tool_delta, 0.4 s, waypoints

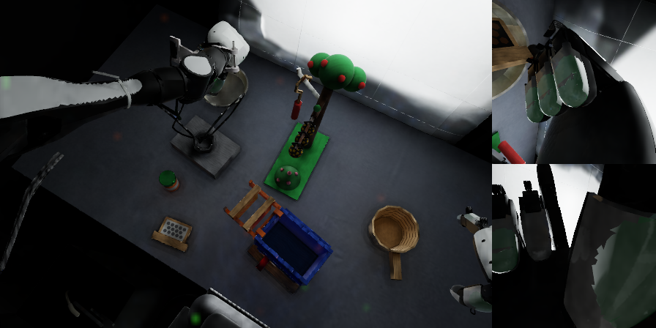R 369 555 55, -29 91 28, -19 24 -95, 95, tips 29 132 73, 30 10 82, 22 75 8, 38 73 -4, 53 71 -16. L -69 658 500, 2 100 0, 47 -1 88, 83, tips 22 -126 81, 23 -19 85, 19 -74 16, 36 -73 4, 52 -73 -8. Camera 740, 0 93 37, 100 0 0

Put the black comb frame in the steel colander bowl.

R502499499500500500500 L494501506500501501483t500500500
